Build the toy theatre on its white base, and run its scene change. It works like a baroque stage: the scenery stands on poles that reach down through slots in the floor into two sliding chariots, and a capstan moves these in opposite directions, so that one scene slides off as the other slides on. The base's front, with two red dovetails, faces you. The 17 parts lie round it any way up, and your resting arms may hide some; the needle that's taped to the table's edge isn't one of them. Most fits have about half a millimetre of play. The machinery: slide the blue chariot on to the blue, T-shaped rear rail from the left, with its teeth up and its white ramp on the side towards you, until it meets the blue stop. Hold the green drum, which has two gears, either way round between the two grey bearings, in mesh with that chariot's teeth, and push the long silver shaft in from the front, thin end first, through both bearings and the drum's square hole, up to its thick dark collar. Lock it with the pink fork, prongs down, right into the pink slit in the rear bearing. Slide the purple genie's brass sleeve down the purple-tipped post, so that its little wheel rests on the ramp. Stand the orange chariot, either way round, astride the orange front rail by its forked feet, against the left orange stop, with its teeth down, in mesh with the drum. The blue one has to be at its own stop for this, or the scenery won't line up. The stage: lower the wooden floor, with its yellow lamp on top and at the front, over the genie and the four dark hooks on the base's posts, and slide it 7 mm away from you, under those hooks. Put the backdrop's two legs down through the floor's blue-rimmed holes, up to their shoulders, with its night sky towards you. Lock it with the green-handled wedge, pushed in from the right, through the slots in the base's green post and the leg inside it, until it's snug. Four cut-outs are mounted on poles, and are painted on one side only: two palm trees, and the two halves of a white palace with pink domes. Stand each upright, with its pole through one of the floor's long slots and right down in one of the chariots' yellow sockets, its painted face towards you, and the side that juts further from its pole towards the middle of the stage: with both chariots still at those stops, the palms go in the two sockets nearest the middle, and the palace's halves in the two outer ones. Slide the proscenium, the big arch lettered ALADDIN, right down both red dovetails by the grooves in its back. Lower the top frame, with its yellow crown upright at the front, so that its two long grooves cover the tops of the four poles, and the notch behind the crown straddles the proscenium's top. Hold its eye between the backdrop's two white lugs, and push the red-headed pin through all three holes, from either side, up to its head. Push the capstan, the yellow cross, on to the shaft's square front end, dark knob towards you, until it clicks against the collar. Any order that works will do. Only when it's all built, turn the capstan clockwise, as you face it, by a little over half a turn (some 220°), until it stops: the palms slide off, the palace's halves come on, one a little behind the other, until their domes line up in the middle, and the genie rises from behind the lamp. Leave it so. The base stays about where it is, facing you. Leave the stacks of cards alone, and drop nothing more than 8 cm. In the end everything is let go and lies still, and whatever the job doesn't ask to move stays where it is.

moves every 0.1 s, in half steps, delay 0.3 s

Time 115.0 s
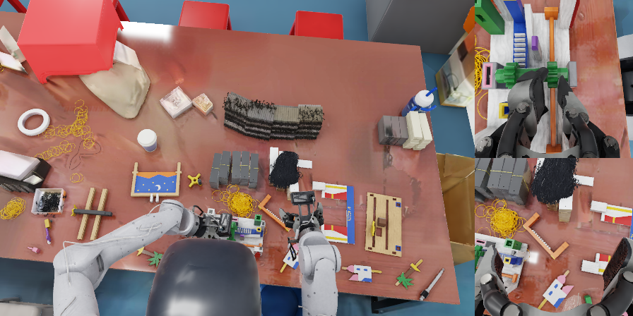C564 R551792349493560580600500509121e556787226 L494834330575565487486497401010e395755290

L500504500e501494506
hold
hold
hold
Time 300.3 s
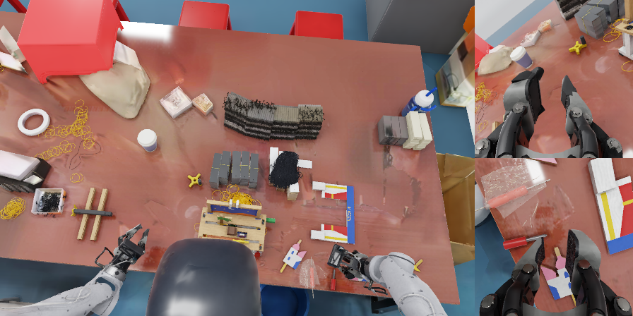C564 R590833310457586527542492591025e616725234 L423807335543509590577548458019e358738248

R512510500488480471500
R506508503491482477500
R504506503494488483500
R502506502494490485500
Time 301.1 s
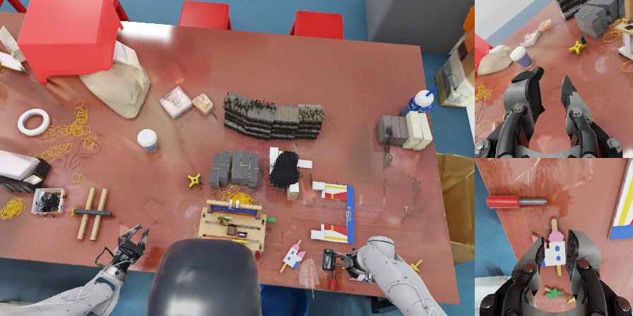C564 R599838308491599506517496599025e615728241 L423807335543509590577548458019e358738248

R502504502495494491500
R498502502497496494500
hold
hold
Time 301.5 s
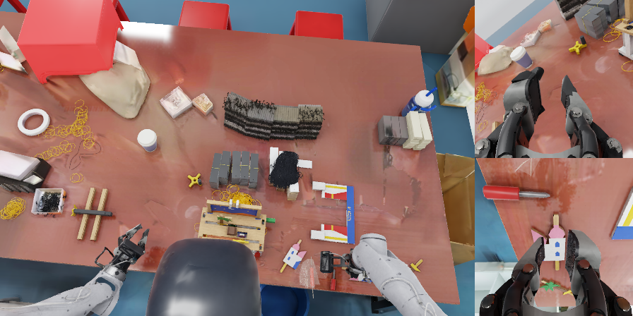C564 R600839307500600501511499599025e614729244 L423807335543509590577548458019e358738248

R496500502
R496500502
hold
hold
hold
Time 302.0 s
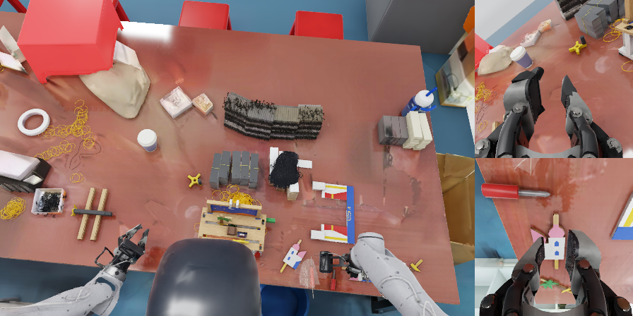C564 R600839307501600500510499600025e614730245 L423807335543509590577548458019e358738248

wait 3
R500508500
R500514500
R500530498
R500540498
R499542496498498500500
R500540498
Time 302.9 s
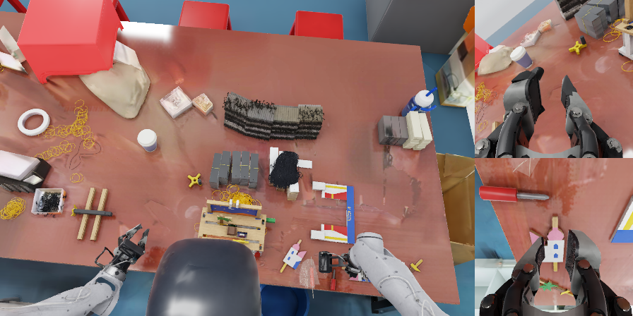C564 R600841307501600501509499600025e614730245 L423807335543509590577548458019e358738248

R500530500
R500522498
R500512500
R500508498
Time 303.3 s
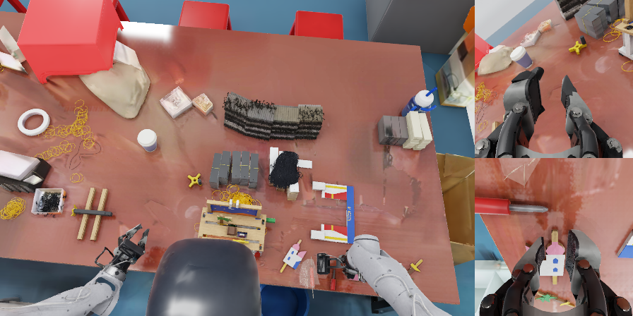C564 R600849307501600500508500600025e612733249 L423807335543509590577548458019e358738248

R500504500502500500474
R500504500502500500474
R502504498500500500483e499494506
R499502496498500500493e499494508
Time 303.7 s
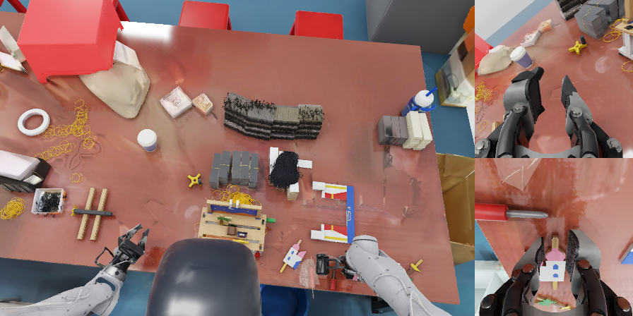C564 R600851307501600500508500600021e612734250 L423807335543509590577548458019e358738248

R499502496500500500493
R500502498500500500493
R500490498
R501478496
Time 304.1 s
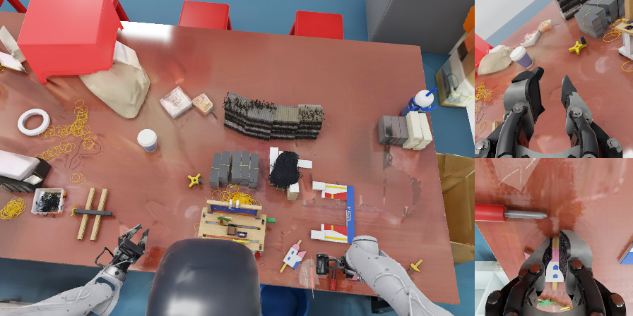C564 R600851308501600501508499600007e612734251 L423807335543509590577548458019e358738248

R502460500
R504446501
R503462506
R504484503
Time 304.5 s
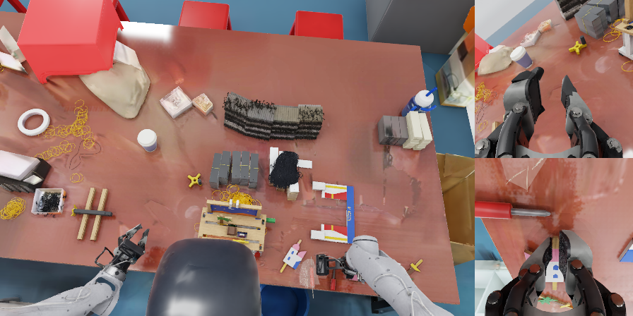C564 R599848307501600500507500600007e612732249 L423807335543509590577548458019e358738248

hold
hold
hold
hold
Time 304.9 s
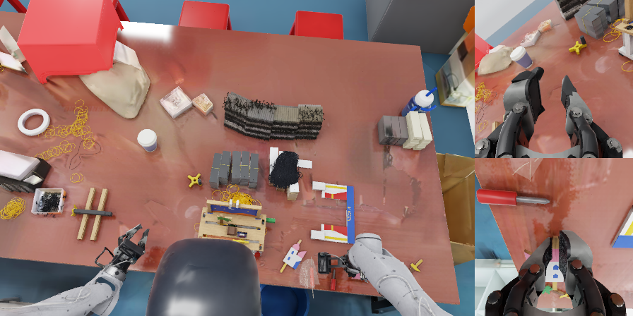C564 R599842307501600501508499600007e614730247 L423807335543509590577548458019e358738248

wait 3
R492492503502504502493
R487484506507508505493
R471470514515512510493
R462458517520518514493
R454452518522520517493
R454450518523520519493
R452452518523522519493
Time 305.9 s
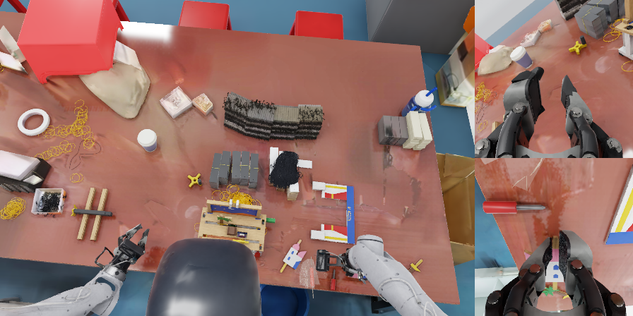C564 R596839309497600506513495599007e615728244 L423807335543509590577548458019e358738248

R452454520525522519493
R450456518525520519493
R451458514523522519493
R449460514523522519493
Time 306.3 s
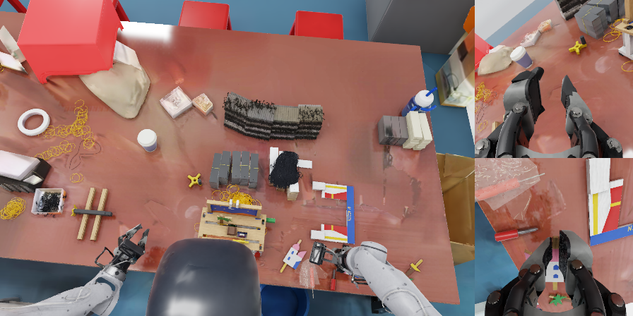C564 R586830313486596523530482594007e616724236 L423807335543509590577548458019e358738248

R449462514523520519493
R447464513523520519493
R449464512522520517493
R447466511521520520493
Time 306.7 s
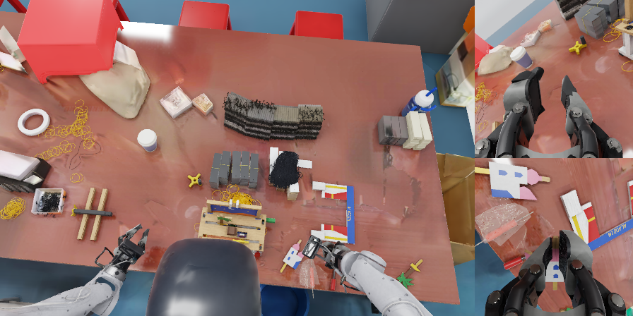C564 R576820318479588543548471583007e617721230 L423807335543509590577548458019e358738248

R447468513521520520493
R447470513523520519493
R443470513523520519493
R441472511521520520493
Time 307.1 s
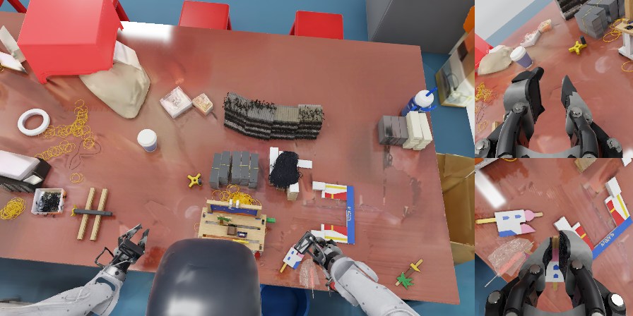C564 R565811323476574563566465567007e617720228 L423807335543509590577548458019e358738248

R439474512521518522493
R437476512523518521493
R439476512523518519493
R435478512521518520493
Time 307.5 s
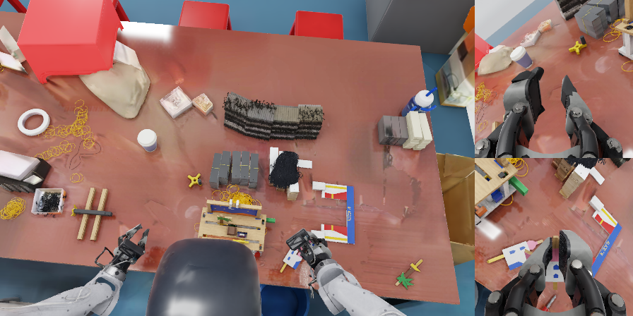C564 R556804327479559578580464548007e616723231 L423807335543509590577548458019e358738248

R437478514521518522493
R435478512521518522493
R439480514523518519493e461616491
R437482514523518521493e437658433
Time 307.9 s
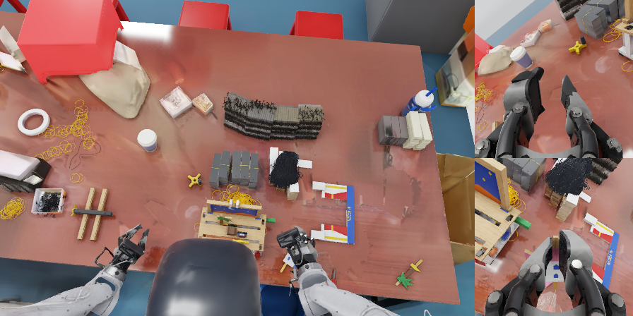C564 R546797331485541590591469529007e614731239 L423807335543509590577548458019e358738248

R449488512523526523493e409676405
R451490514524534527493e381682400
R459494513522536529493e365662406
R476510503509526523493
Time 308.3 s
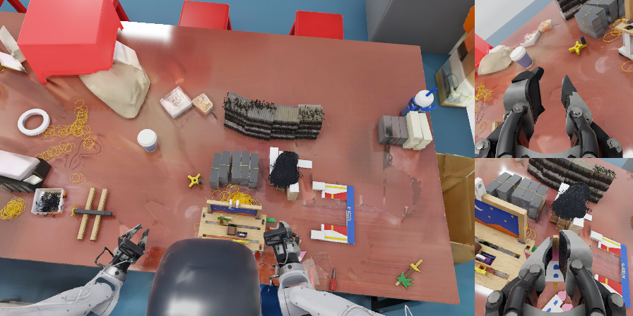C564 R534791335489525596595476517007e607748241 L423807335543509590577548458019e358738248

R476508503508516515493
R475496507513514510493
R473498507511512511493e420546470
R480502504507508509493e433534468
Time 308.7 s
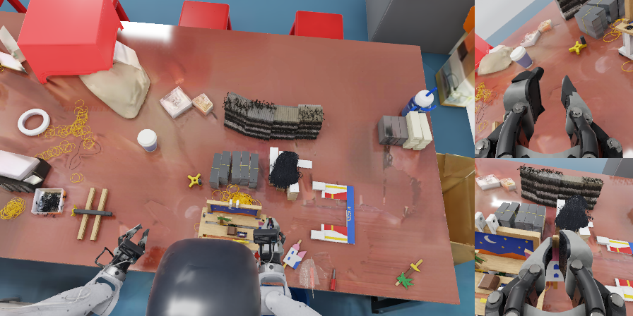C564 R527788338503511599599489498007e588773228 L423807335543509590577548458019e358738248

R488508503503508508493
R490512503503506506493
R488510503505506505493e444518471
R490510501504506503493e439518463
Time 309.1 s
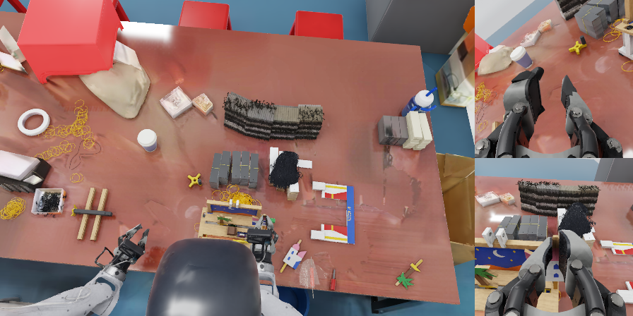C564 R523787339509504600599494491007e577779224 L423807335543509590577548458019e358738248

R496516499501506504493
R498518498
R498512500e475504479
R500506500e479502480
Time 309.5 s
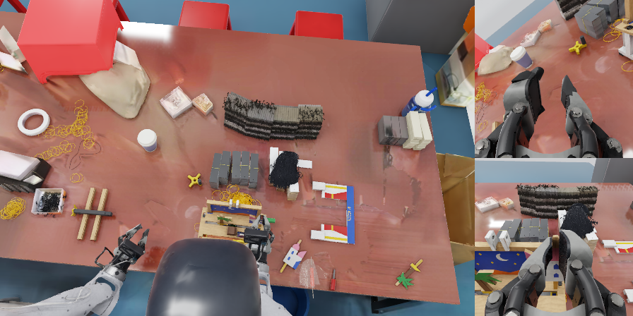C564 R521788340512501599599498488007e568783220 L423807335543509590577548458019e358738248

R502504498
hold
hold
hold
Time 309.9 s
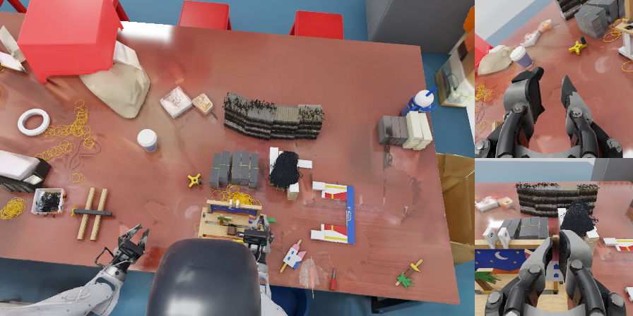C564 R521790340513501599599498487007e564784217 L423807335543509590577548458019e358738248

R499508496
R499514496
R500516498e468500472
R500512498e462500469
R503512496
R502510498
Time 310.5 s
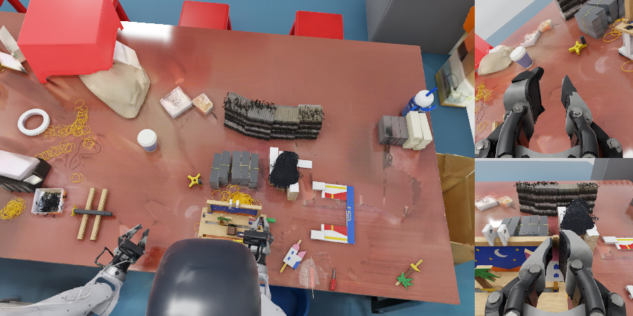C564 R521792340513501599599498487007e563784216 L423807335543509590577548458019e358738248

R500508500
R500512502e471500481
R500514502e467498478
R504518498
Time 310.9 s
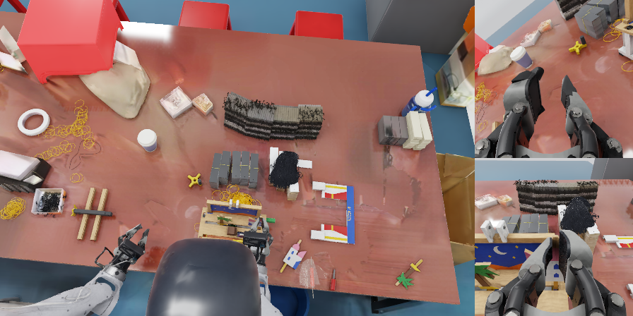C564 R521794339514501599599498486007e558784212 L423807335543509590577548458019e358738248

R502514498
R500508500
hold
hold
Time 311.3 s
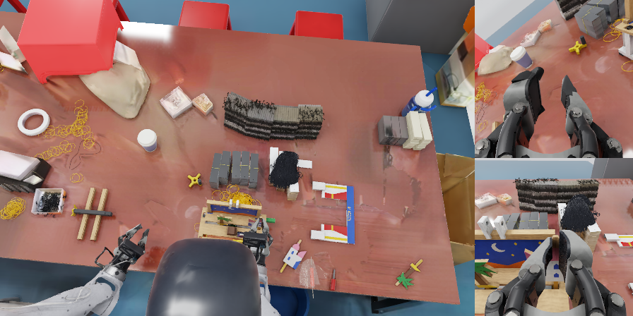C564 R521796340513501599599498487007e554784210 L423807335543509590577548458019e358738248

hold
R500510500500498502493
R502516500
R500516500
R500514498e483500494
R500514500e481500492
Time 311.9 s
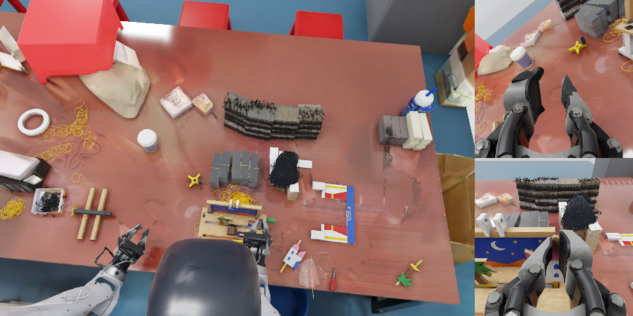C564 R521797340513501599599499487007e553784210 L423807335543509590577548458019e358738248

R502516498
R500514498
R500512498
R500512500
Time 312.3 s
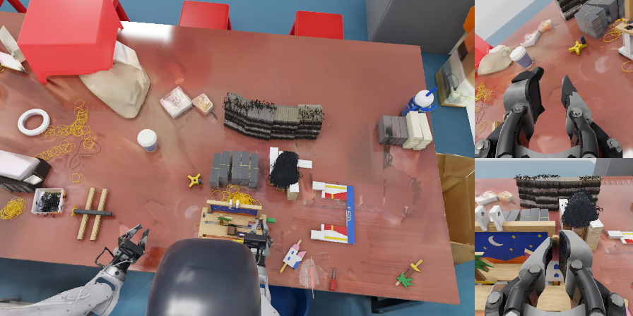C564 R521800340512501599599499488007e552784209 L423807335543509590577548458019e358738248

R500506500
hold
hold
hold
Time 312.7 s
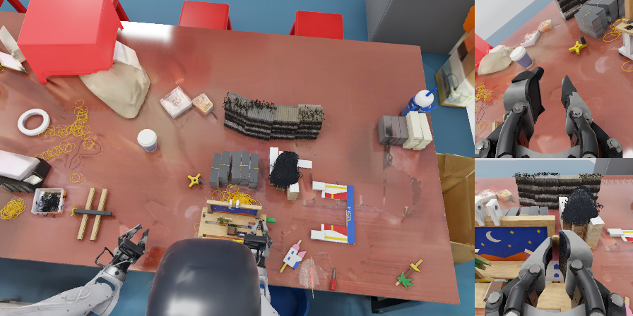C564 R521802340513501599599499487007e551784209 L423807335543509590577548458019e358738248

R500502500500500502514
R500502500500500502513
R500500500500500500511
hold
hold
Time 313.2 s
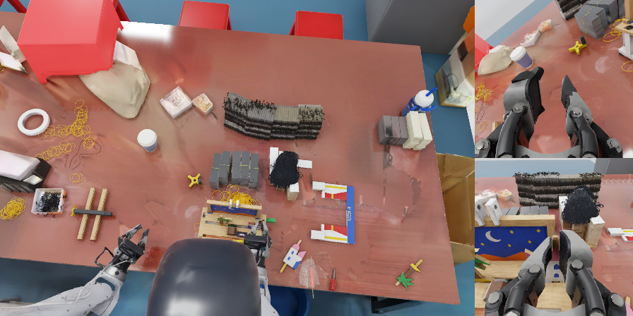C564 R521802340513501599599500487012e551784209 L423807335543509590577548458019e358738248

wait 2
R499500492
R498500486
R496500466
R494500452498500500500
